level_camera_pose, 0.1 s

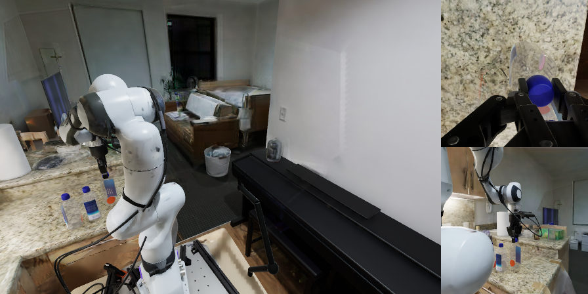R -579 548 876, 0 100 0, 48 0 -88, 32. Camera 757, 0 41 91, 100 0 0
R355637469500600500548500412032

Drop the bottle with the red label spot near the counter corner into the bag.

R361637475500600500548500412000
